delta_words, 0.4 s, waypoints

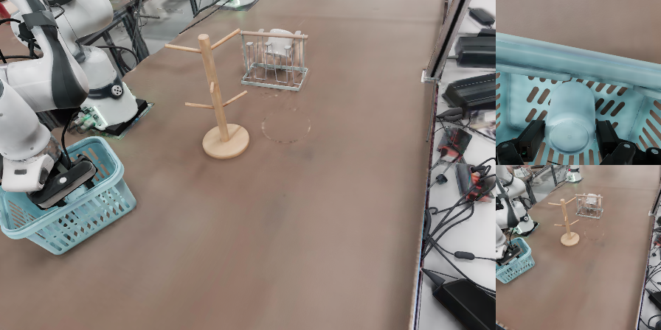R -507 574 438, -16 98 13, -65 -1 -76, 58. Camera 643, -9 75 66, 99 12 0

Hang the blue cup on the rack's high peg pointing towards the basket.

R up 50 tipaway 0 close 40
